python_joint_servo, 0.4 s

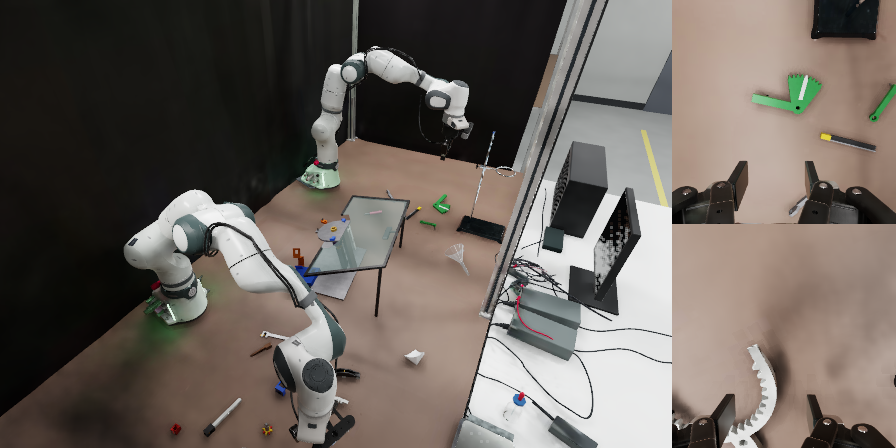R joints 2 47 -20 -86 21 120 -5, 650 -685 39, -14 10 -98, -40 -92 -4, 62. L joints 9 12 -1 -104 2 113 6, 597 635 281, -5 1 -100, 4 -100 -2, 51. Camera 954 -1103 1122, -39 70 -60, 88 48 0
right.servo_j([0.028, 0.824, -0.351, -1.499, 0.359, 2.100, -0.079])
right.gripper.move(0.062)
left.servo_j([0.159, 0.204, -0.015, -1.809, 0.038, 1.973, 0.098])
left.gripper.move(0.051)

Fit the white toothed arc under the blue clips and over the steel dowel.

right.servo_j([0.019, 0.864, -0.337, -1.480, 0.374, 2.122, -0.084])
